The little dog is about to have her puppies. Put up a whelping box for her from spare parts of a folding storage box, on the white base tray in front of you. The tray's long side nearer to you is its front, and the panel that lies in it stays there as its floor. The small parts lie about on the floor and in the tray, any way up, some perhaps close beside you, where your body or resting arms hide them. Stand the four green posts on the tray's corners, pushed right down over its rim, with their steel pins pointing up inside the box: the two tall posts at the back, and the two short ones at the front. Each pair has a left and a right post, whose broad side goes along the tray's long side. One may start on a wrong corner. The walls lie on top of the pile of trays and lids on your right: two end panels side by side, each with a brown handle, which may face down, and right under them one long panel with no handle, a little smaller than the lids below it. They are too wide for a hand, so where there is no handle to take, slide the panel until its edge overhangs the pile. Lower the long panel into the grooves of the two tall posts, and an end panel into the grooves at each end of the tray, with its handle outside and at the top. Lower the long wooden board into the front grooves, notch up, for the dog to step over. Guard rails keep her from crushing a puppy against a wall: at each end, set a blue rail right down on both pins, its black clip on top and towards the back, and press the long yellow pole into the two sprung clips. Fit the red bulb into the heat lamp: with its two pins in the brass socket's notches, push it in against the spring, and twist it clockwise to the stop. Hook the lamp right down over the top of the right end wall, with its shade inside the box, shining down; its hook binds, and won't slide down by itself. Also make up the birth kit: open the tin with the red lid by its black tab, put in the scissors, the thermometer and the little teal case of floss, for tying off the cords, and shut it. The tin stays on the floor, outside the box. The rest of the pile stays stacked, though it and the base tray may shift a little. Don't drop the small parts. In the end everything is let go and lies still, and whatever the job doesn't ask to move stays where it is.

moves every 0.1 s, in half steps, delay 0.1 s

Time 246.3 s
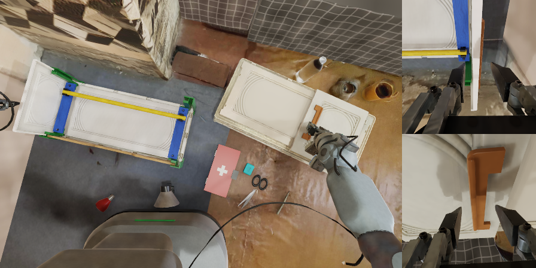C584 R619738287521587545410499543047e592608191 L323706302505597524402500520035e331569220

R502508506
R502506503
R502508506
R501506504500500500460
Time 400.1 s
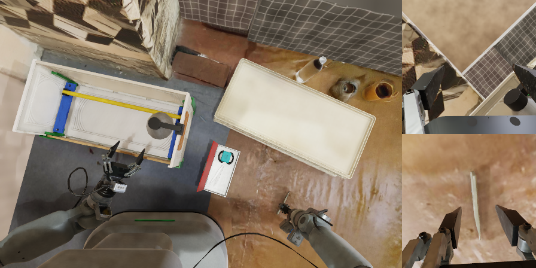C584 R596776193500600501417499556047e593611179 L445679263555473580570567475089e333653171

R502522503
R501518504
R499516503
R499516503
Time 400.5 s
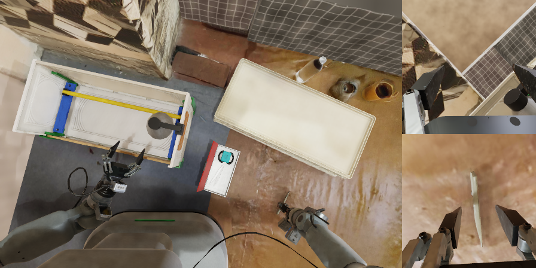C584 R596780193500600501417499556047e592615178 L445679263555473580570567475089e333653171

R499516503
R499516503
R499512503
R499506503500502500460
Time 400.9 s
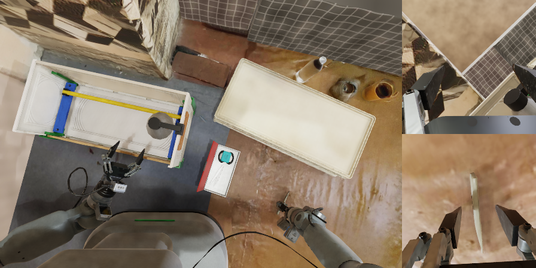C584 R596783193500600501417499556047e591618178 L445679263555473580570567475089e333653171

R499502503500502500460
R499502503500500500465
R498502501500500500484
R498502501500500500493
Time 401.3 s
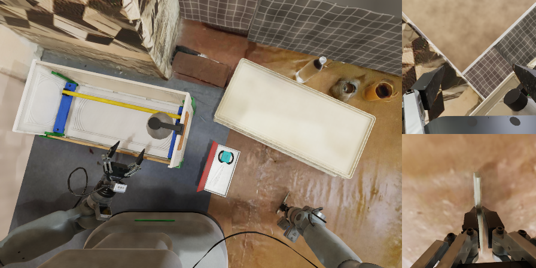C584 R596784193500600501418499557008e591619178 L445679263555473580570567475089e333653171

R498502501500500500493
R498502501500500500493
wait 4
R498502501500500500540
R498502501500500500540
R500500500500500500531
R503498501500500500512
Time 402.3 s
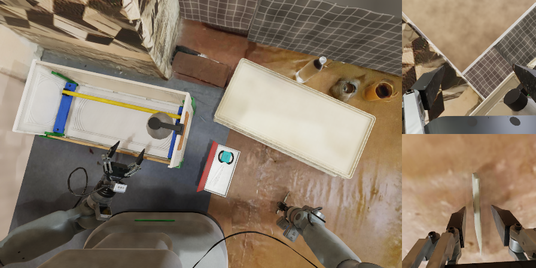C584 R596784193500600501418499557040e591619178 L445679263555473580570567475089e333653171

hold
hold
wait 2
R500464500
R500430500
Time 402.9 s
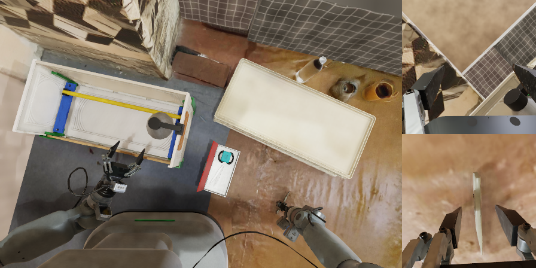C584 R596783193500600501418499557047e592617178 L445679263555473580570567475089e333653171

R498416497
R487418494
R486452493
R487488492
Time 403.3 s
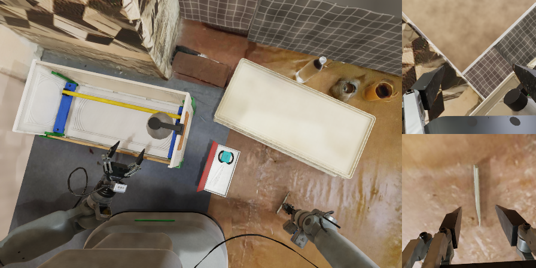C584 R598767194501600502418500557047e594602180 L445679263555473580570567475089e333653171

R487502492
R493502493
R493502493
R493502493
R494502494
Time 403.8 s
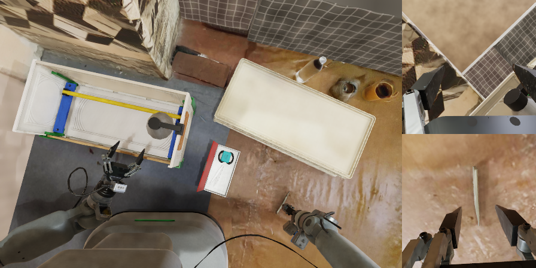C584 R597766193500600502418499557047e594601180 L445679263555473580570567475089e333653171

R496502498
hold
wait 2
R502528506500490500500
R503550512499484498500
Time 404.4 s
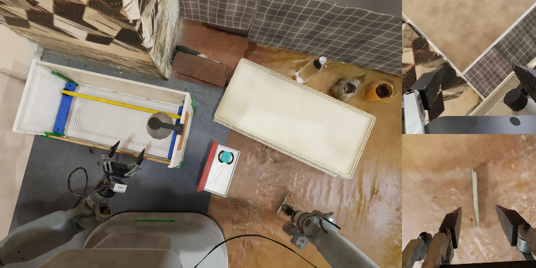C584 R596767193500600501417499555047e594602180 L445679263555473580570567475089e333653171

R507548517499486498500
R517538518501492497500
R515532512
R508528509502496499500
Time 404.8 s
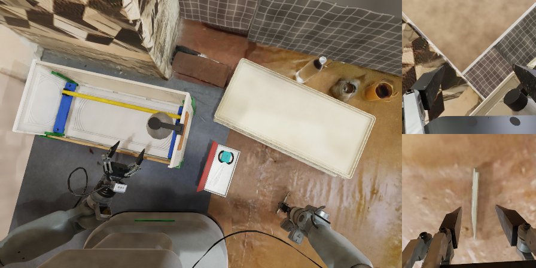C584 R596777194500600500413500548047e593611179 L445679263555473580570567475089e333653171

R508520509
R510516508
R509514506
R506514506
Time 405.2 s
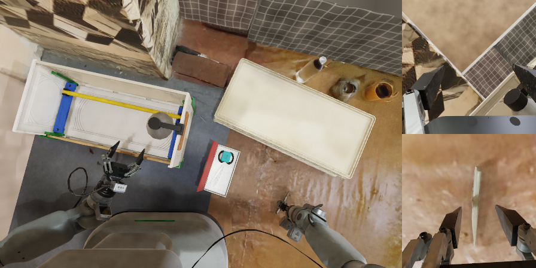C584 R597781195500600501412500547047e592616178 L445679263555473580570567475089e333653171

R506512506
R506512506
R506512506
R506506506499500498460
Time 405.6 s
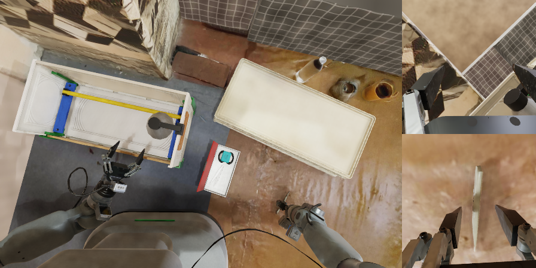C584 R597784195500600501412500547047e591619178 L445679263555473580570567475089e333653171

R506500506499500498460
R503500505500500500465
R503500505500500500485
R504500507502500499493
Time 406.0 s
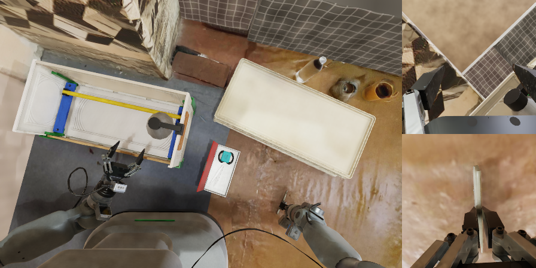C584 R597784195500600500412500547008e591620178 L445679263555473580570567475089e333653171

R504500507502500499493
R503500505502500499493
R502500503
R502500503
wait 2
R501500502500500500536
R503500501500500500536
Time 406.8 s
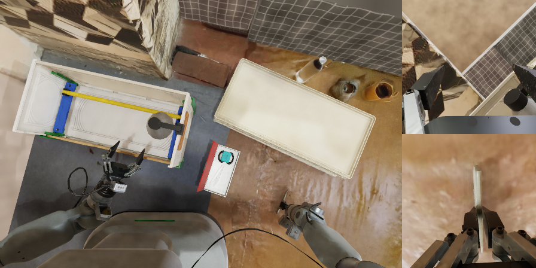C584 R597784195500600501412500547012e591620178 L445679263555473580570567475089e333653171

R502500499500500500529
R502500496499500498510
hold
R496500498
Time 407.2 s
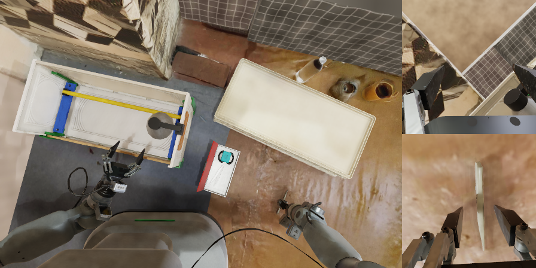C584 R598784196501600501412501547043e591619178 L445679263555473580570567475089e333653171

R496500498
hold
R497464499
R499430498
R504414499
R494416499
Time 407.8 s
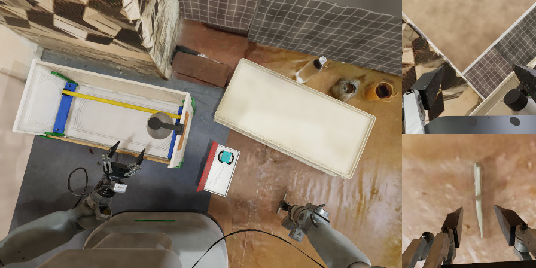C584 R598775196501600501412501547043e593611179 L445679263555473580570567475089e333653171

R492450498
R495484496
R497500495
hold
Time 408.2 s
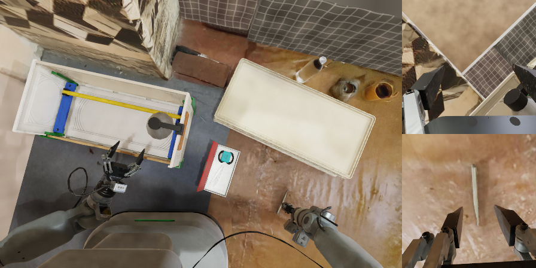C584 R597767195500600500412500547043e594602180 L445679263555473580570567475089e333653171

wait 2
R500528500500492500500
R500550500500486500500
R497548502501490502500
R505536504500492500500
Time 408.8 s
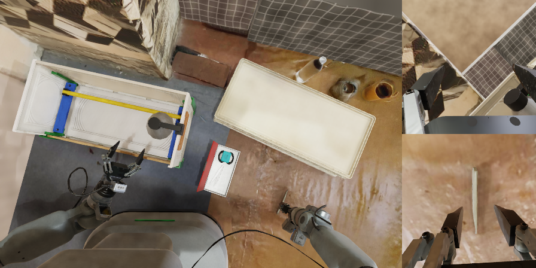C584 R596773195500600500409500541043e593608179 L445679263555473580570567475089e333653171

R507532503499494498500
R502530503500496500500
R504524502
R506514501
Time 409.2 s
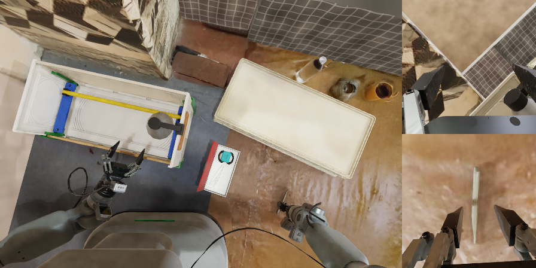C584 R596779195500600500407500538043e592614179 L445679263555473580570567475089e333653171

R504512502
R501514502
R499514503500498500500
R501514502
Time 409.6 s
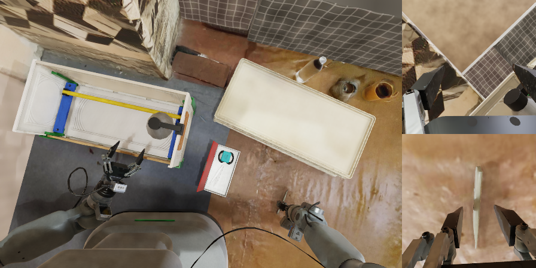C584 R596782195500600500407500538043e592617179 L445679263555473580570567475089e333653171

R501516502
R501512502
R501504502500500500460
R504502502500500500460
